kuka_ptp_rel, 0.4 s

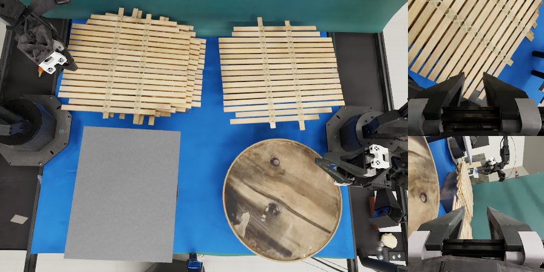R joints 91 -17 74 99 -95 -111, -94 -269 211, 17 99 0, 19 -4 98, 28. L joints 62 -37 46 -24 76 30, 124 314 202, -9 -40 -91, -79 -53 31, 25. Camera -184 28 791, 23 -5 -97, 2 -100 5

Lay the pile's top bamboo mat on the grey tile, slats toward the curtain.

R: PTP_REL {A1 24.10, A2 22.15, A3 -4.33, A4 25.59, A5 0.00, A6 11.07}
R: GRIP(27.6)
L: PTP_REL {A1 26.22, A2 10.85, A3 3.26, A4 -9.65, A5 8.71, A6 9.88}
L: GRIP(23.6)
